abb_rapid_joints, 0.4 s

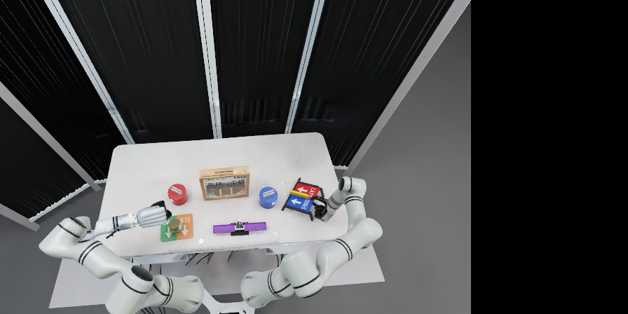R joints 27 -77 74 -51 84 79 -69, 385 -425 51, 82 42 -38, -25 -33 -91, 25, tips -16 97 110, -32 119 134, -29 87 77, -41 86 60, -60 81 54. L joints -42 -63 14 -67 131 90 41, 344 249 163, 51 -11 -85, -19 -98 1, 0, tips 13 98 100, 39 103 131, 36 84 80, 49 85 63, 64 81 53. Camera -121 -46 1233, 55 -2 -83, -6 -100 -1
T_ROB_R: MoveAbsJ [27.0,-76.9,73.5,-50.6,84.0,79.1,-68.6], vmax, fine, tool0;
T_ROB_R: g_MoveTo 25.2;
T_ROB_R: Set_thumb [-16.0,96.6,109.7];
T_ROB_R: Set_index [-32.2,119.2,133.6];
T_ROB_R: Set_middle [-28.6,86.8,77.4];
T_ROB_R: Set_ring [-40.9,85.9,60.0];
T_ROB_R: Set_little [-59.8,80.7,54.4];
T_ROB_L: MoveAbsJ [-42.2,-62.5,14.4,-67.4,131.4,89.5,41.0], vmax, fine, tool0;
T_ROB_L: g_MoveTo 0.0;
T_ROB_L: Set_thumb [12.5,98.1,100.4];
T_ROB_L: Set_index [38.9,102.7,131.4];
T_ROB_L: Set_middle [35.5,84.2,80.4];
T_ROB_L: Set_ring [48.5,85.3,63.3];
T_ROB_L: Set_little [64.3,81.2,53.4];

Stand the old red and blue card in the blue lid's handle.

T_ROB_R: MoveAbsJ [27.5,-77.2,73.4,-50.0,84.0,79.0,-68.7], vmax, fine, tool0;
T_ROB_R: g_MoveTo 0.0;
T_ROB_R: Set_thumb [-13.0,100.6,101.0];
T_ROB_R: Set_index [-30.8,108.2,129.2];
T_ROB_R: Set_little [-59.9,80.7,54.5];
T_ROB_L: Set_thumb [12.6,98.1,100.6];
T_ROB_L: Set_index [38.8,102.3,131.1];
T_ROB_L: Set_little [64.2,81.2,53.3];
